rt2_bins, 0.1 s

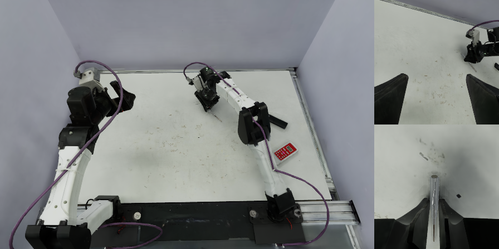R 499 -77 18, 26 22 -94, 66 -75 1, 12. L 337 251 310, 92 -22 -33, -7 -91 42, 90. Camera -170 19 950, 52 0 -85, -2 -100 -2

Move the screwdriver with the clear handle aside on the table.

0 127 127 136 128 128 128 255 128 128 128 128 128 128 0
